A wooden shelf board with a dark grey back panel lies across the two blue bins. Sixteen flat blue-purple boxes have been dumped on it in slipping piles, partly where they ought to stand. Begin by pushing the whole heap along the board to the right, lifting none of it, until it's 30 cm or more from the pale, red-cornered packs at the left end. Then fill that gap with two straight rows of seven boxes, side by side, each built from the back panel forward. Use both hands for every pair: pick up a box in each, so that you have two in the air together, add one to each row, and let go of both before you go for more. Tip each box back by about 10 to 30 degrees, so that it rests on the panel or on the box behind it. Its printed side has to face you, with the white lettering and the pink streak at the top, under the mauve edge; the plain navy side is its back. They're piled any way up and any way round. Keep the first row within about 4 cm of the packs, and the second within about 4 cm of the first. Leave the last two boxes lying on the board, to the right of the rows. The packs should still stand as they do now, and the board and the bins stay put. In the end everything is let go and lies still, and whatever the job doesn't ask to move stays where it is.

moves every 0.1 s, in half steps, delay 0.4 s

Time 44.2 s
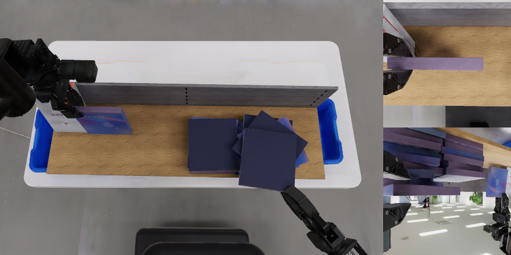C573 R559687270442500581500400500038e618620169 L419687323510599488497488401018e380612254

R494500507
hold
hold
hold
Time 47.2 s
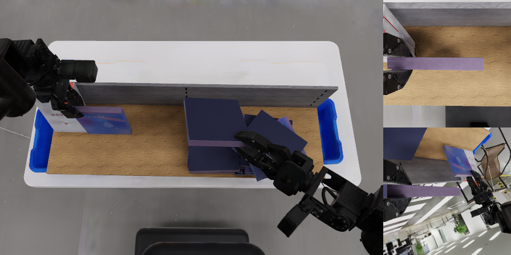C573 R520654297423526558513418555018e629616204 L419687323510599488497488401018e380612254

R462488528484494498490
R452498536471494499490
R441492541467492498490
R442492544467492500490
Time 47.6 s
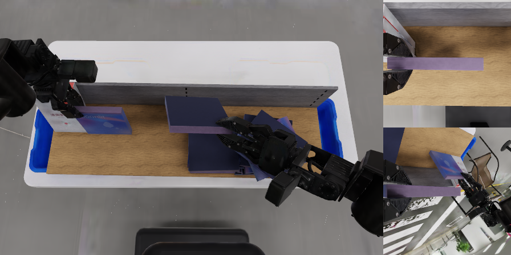C573 R512652302420534549511427568018e629612221 L419687323510599488497488401018e380612254

R442494544467492500490
R442500544467494498490e441456593
R448514539468494496490e439462584
R455528534468496495490
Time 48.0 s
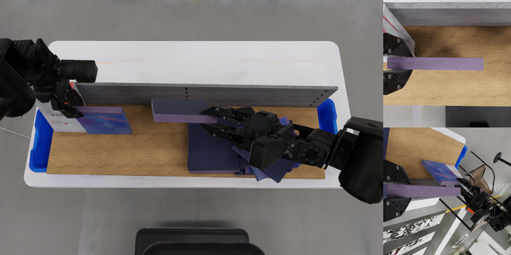C573 R500654310418546534507450586018e622604242 L419687323510599488497488401018e380612254

R466548529467500490490
R470558522470500489490
R480542516481500493490
R484544515481500493490
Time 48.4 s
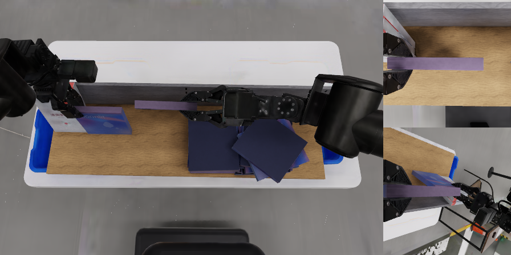C573 R491657316418554520504471595018e612599257 L419687323510599488497488401018e380612254

R485552513478500491490
R483554510480500491490
R490532506489500495490
R494528507491502496490
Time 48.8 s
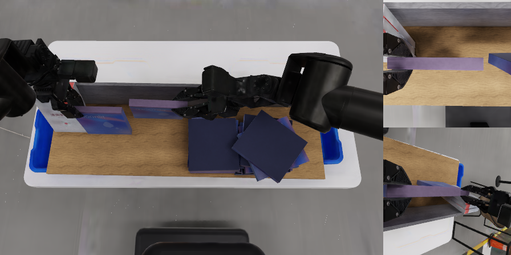C573 R487668319422562509502488599018e602599267 L419687323510599488497488401018e380612254

R492528506489502495490
R491528504489500495490
R493522504492500498490
R495516505494500499490
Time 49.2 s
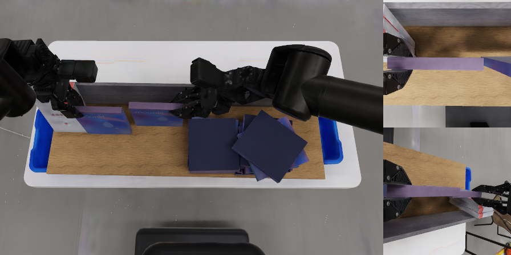C573 R485676321426567502502499600018e595601272 L419687323510599488497488401018e380612254

R495514503494500499490
R495512505494500499490
R495514503494500499490
R495514503495500497490
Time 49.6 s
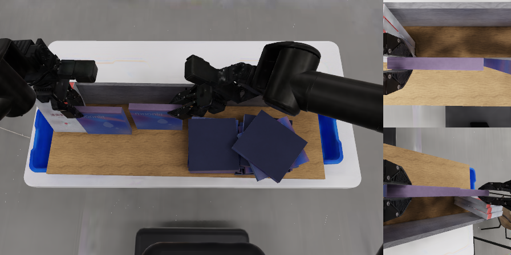C573 R484682321428569498503506600018e591602275 L419687323510599488497488401018e380612254

R496510501
hold
hold
hold
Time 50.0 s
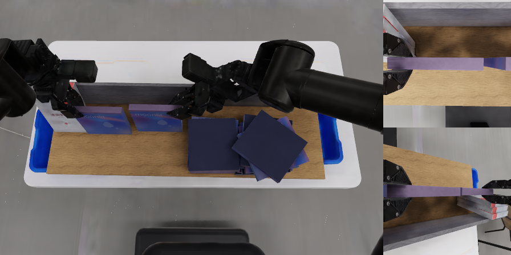C573 R483684322429570495503510600018e589603276 L419687323510599488497488401018e380612254

hold
R500508518 L502510517
R501516531 L501518529
R501518531 L500520527
R501516523 L497516522
R500514518 L500514518
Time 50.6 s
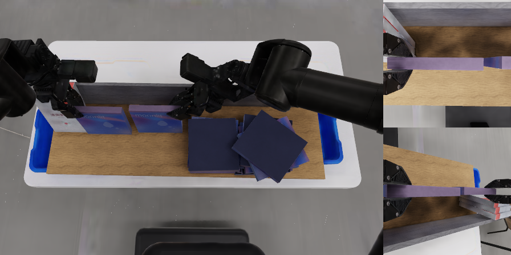C573 R483685323429570495502510599018e587604277 L420688324509599488497489401018e381613255

R502514517 L500514516
R501512515 L499512512
R500506508 L499508506
R501506506 L499508506
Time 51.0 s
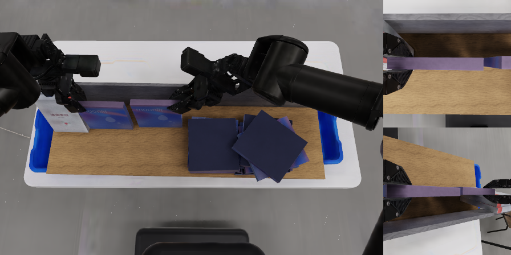C573 R483688328429570495503510599018e584606279 L420691329509599488497489401018e384614259

R500508508 L500510508
R499512512 L500512510
R500510508 L500512508
R501506504 L501512506
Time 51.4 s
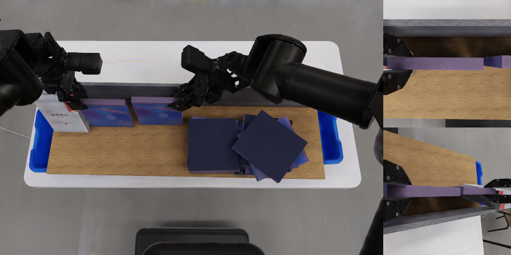C573 R483690331429570495503510599018e582608279 L420693331510599488497489401018e385614261

L501512504
L500512502
L500512500
L500512500
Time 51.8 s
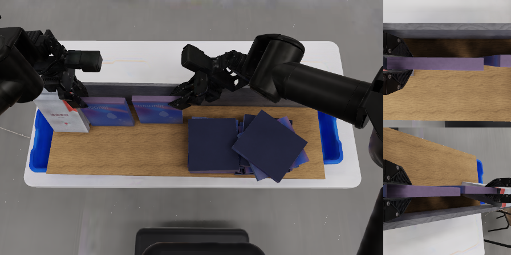C573 R483692332429570495503510599018e581609280 L420693332510599488497488401019e386615261

L500512500
L500512500
L500512500
L500512500
L500512500
L500512500
L500512500
L500512500
R500500500500500500514 L500508500501500502514
R500500500500500500507 L500504498501500502507
R502498507494500501506 L500502502494502501505
R507496514487500501500 L498496510488500499500
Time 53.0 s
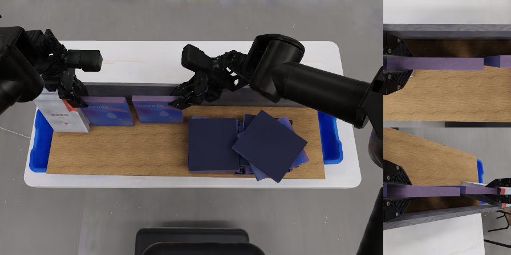C573 R483692332429570495503510599019e581609280 L420693333510599488497488401019e387615262

R507496520488502499500 L497494520487498501500
R507494520488502499500 L495492519487498501500
R510490517490502500500 L495486519487500501500
R518488521494502501500 L493482521487500501500
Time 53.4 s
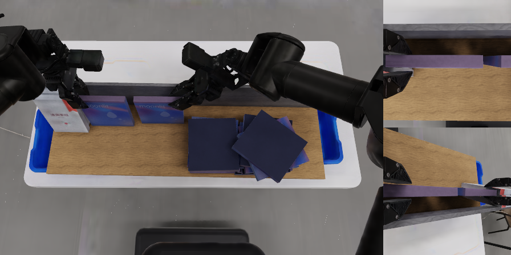C573 R484691333429569491502515599025e580610280 L420693334509598484497485401026e389615264

R526482519 L493474519494498501500
R531478516 L492466515
R542464512 L492448515e511464507
R551454510 L495436519e516458510
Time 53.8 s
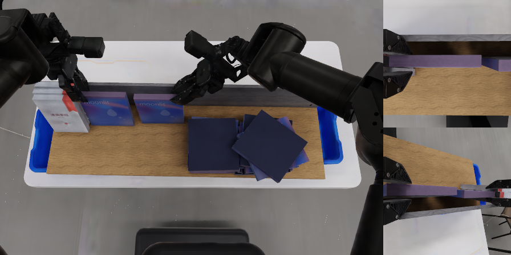C573 R485689335428568485502522597025e577610281 L420690337509596475496475403026e395614270

R535470510 L490456516
R515490506 L493488504
R504502499 L497502497
hold
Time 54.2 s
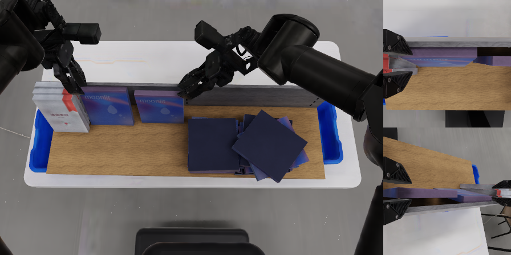C573 R493682338428568486502522598025e580607280 L419680341509596475497475403026e399610273

hold
hold
hold
hold
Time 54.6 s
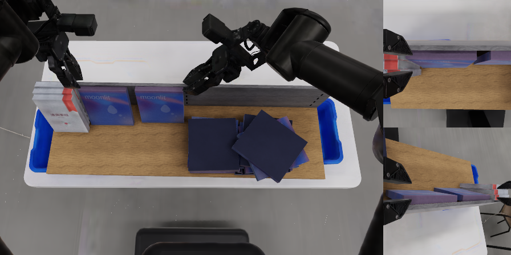C573 R494681338428568486502522598025e582606279 L419679341509596475497475403026e399608273

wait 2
R524502485503514495540 L521498482505494489512
R551504469507526489540 L541496465510488476512
R542498469504518493535 L532494471509492481509
R540498469503518495518 L538494470509494481500
R551502467506526491508 L550494463510490474500
R542502471504520493500 L530496468507492481500
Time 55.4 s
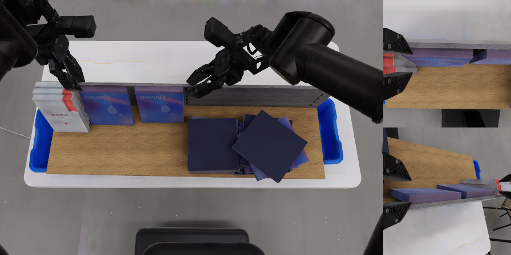C573 R500682336431572496513519597052e588604276 L422679338518596479501478402035e395608269

R536498470504518493500 L534498469506494483500
R549502466506526491500 L548496464510490476500
R540500470504518493500 L530498468507492481500
R540500470504518493500 L532496469509492481500
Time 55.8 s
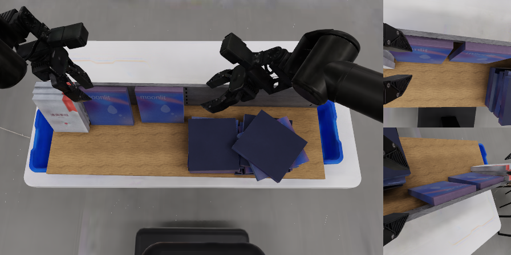C573 R508683331435575508529515595069e601600268 L429678331533593485504483401037e385609259

R551500469506528491500 L544494463510488476500
R540502470503520495500 L528498468506492483500
R536504470504518493500 L535498467509492481500
R551508469507526489500 L549494458511488472500
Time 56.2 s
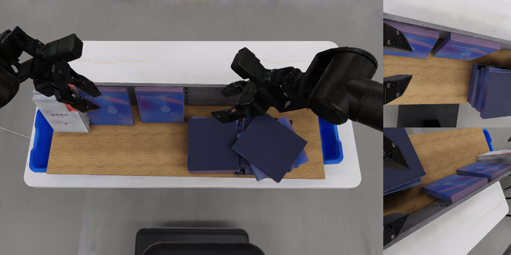C573 R517683326442579521544509589069e609599260 L437677325548588494508489401037e378611250

R540520469504520493500 L551496449511486470500
R524528479501510496500 L553496449511486470500
R511534488 L554494447511486470500
R508538492 L552498445511486470500
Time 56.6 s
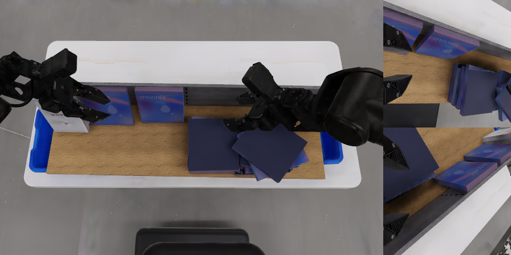C573 R528685319454581535561501579069e616600252 L447675317565576507517494402037e372613237

R516526485 L552498445511488470500
R526512477 L552500445509488469500
R530502476 L554500445509486469500
R532500479 L555500443507486469500
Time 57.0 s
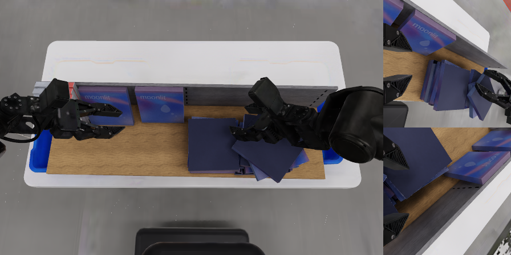C573 R532691317456582537563499577069e620602247 L458673307578558521527499404037e368614222

R534502477 L553500443507486469500
R530502476 L547500450509488471500
R521504482 L531502464504492482500
R520502484 L512506482499498494500
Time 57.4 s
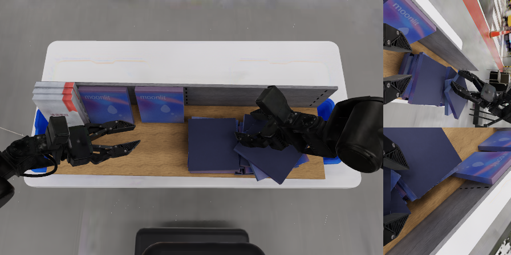C573 R536691313455582537563500577069e622604242 L467672299586540533536501407037e367614214

R527500480 L503502495
R520502486
R505490495
R500482498
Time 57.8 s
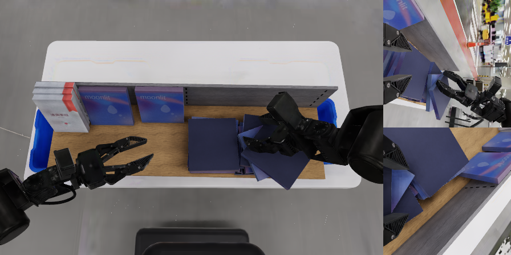C573 R541691310455581537563500577069e625605236 L473671292588526540541500409037e367615211

R497478503
R497478505
R497480505
R497482505
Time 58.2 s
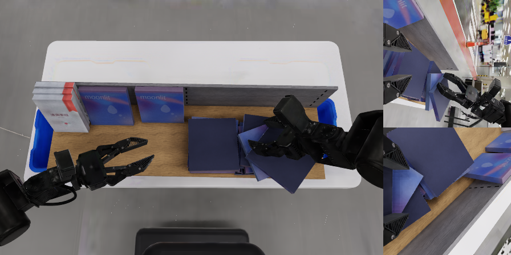C573 R544689308456582536564500577069e627606232 L473672292588526540541500409037e367615211

R497482503
R497482503
R497488503
R497494503
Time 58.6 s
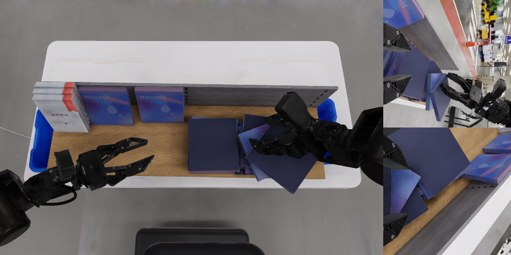C573 R543687308456582536564500577069e627605232 L473672292588526540541500409037e367615211

hold
hold
hold
hold
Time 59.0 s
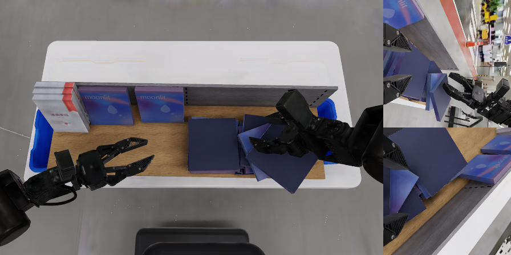C573 R543685308456582536564500577069e627605231 L473672292588526540541500409037e367615211

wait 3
R528492494495506511468
R556482489488510524468
R559484494491512520475
R559482494491512520491
R562478488488512524500
R561482496491514519500
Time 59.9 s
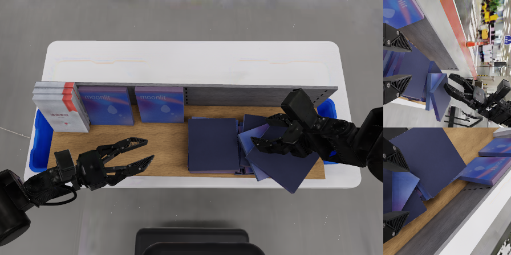C573 R547683306450580534565509576047e628607226 L473672292588526540541500409037e367615211

R557482493489512520500
R562480488486512525500
R556486497491512520500
R553490492491512522500
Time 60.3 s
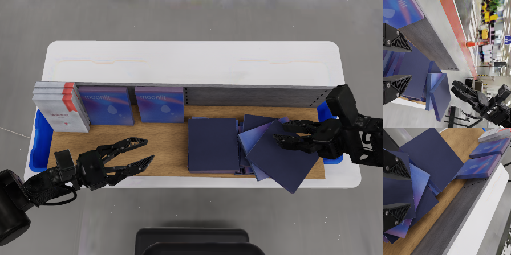C573 R559679304441574532568524569039e630613213 L473672292588526540541500409037e367615211

R559490485485514527500
R565500485482518531500
R555502484482516533500
R550510481480516532500
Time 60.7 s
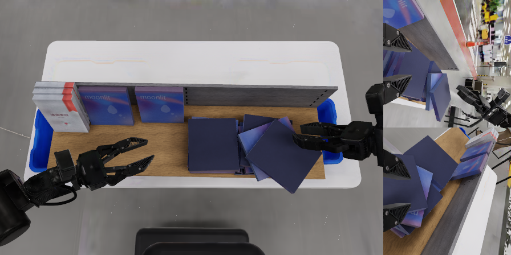C573 R570675301429564530566544561039e630617206 L473672292588526540541500409037e367615211

R547514483480516532500
R545516482482516533500
R546516480482516531500
R544518480480516530500
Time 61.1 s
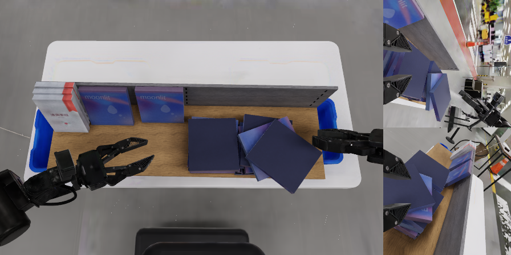C573 R579674299420552530560563550039e630619202 L473672292588526540541500409037e367615211

R542520481480516532500
R533528481480514532500
R525532479480514530500
R516542477478514530500
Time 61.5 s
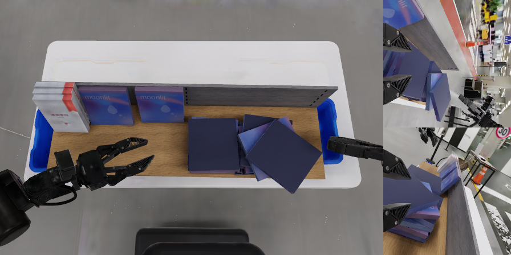C573 R588676295412534534545583533039e630619203 L473672292588526540541500409037e367615211

R509546478478514532500
R506550477481512528500
R503546478482510522500
R503540480484508517500
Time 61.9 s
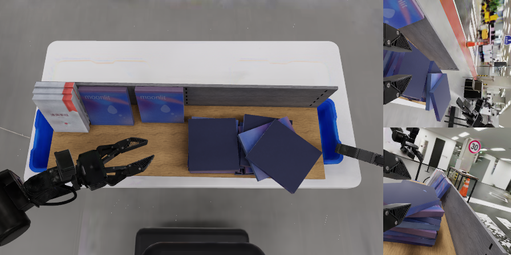C573 R593680292410517540526595519039e630619207 L473672292588526540541500409037e367615211

R501526486490504508500
R501522486492502508500
R500516490493504511500
R501524488491504510500
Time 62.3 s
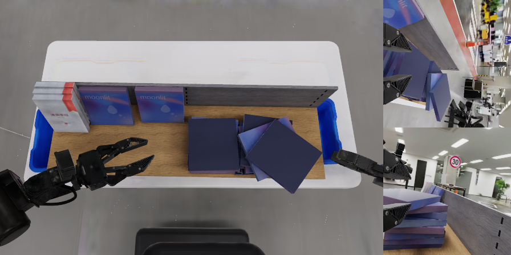C573 R593686290411507545512599509039e630618213 L473672292588526540541500409037e367615211

R501522488491504510500
R499524485492504508500
R501520486492504508500
R502514490495502505500e496500526
